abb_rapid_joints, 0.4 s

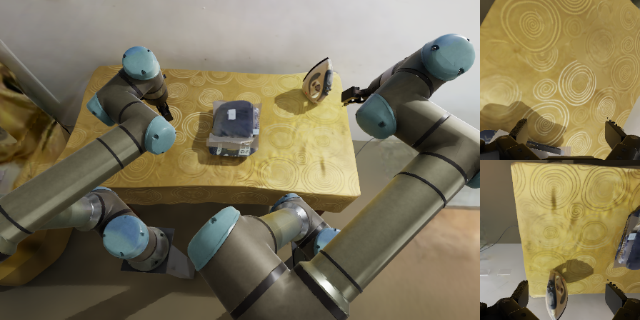R joints 44 -127 111 -94 -69 -41, 375 -362 427, 47 2 -88, 0 100 3, 87. L joints 53 -114 120 -109 -69 22, 433 267 311, 39 18 -90, 74 52 43, 88. Camera -145 -45 974, 49 3 -87, 6 -100 0
T_ROB_R: MoveAbsJ [44.1,-126.9,111.0,-94.4,-69.4,-40.8], vmax, fine, tool0;
T_ROB_R: g_MoveTo 87.0;
T_ROB_L: MoveAbsJ [53.0,-114.3,119.9,-108.8,-68.6,22.3], vmax, fine, tool0;
T_ROB_L: g_MoveTo 87.6;

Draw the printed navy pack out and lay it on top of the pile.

T_ROB_R: g_MoveTo 87.6;
T_ROB_L: MoveAbsJ [40.7,-106.3,125.7,-112.3,-59.2,46.8], vmax, fine, tool0;
